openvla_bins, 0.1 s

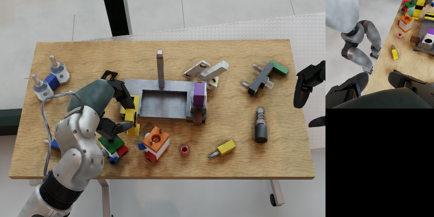R 241 7 612, -57 64 51, -35 -76 55, 32, tips -27 57 124, -25 96 121, -53 37 50. L -63 16 701, 72 36 59, 6 -88 47, 25, tips 18 65 118, 21 98 117, 49 35 46. Camera 803, -3 -46 -89

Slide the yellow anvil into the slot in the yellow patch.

128 128 128 128 128 128 102 128 128 128 128 128 128 128 128 128 125 125 129 129 128 128 0 128 128 128 128 128 128 128 128 128
